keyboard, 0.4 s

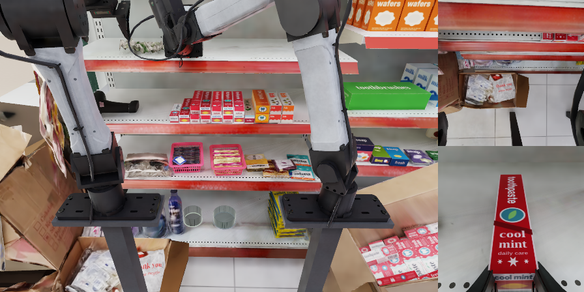R -92 169 835, 5 28 96, 100 -3 -4, 30. L -271 109 690, 3 90 44, 100 -3 0, 98. Camera 414, 0 52 85, 100 1 0

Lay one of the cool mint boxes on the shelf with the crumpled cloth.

R> f3 x7
